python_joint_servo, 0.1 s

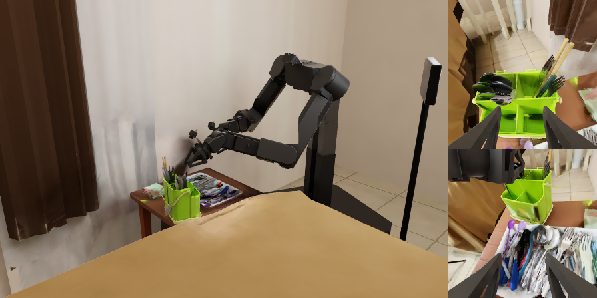R joints -23 25 45 -100 -49 -10 34, 460 -30 193, 63 64 -44, 58 -76 -28, 50. L joints 36 -6 -38 75 8 38 -51, 622 117 216, 85 15 -51, 9 -99 -13, 48. Camera 1048 1676 868, -33 -88 -34, -94 35 0
right.servo_j([-0.400, 0.434, 0.783, -1.749, -0.854, -0.170, 0.586])
right.gripper.move(0.050)
left.servo_j([0.636, -0.112, -0.664, 1.301, 0.145, 0.659, -0.889])
left.gripper.move(0.048)

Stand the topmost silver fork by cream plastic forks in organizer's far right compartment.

left.servo_j([0.618, -0.135, -0.670, 1.360, 0.129, 0.666, -0.912])
left.gripper.move(0.049)
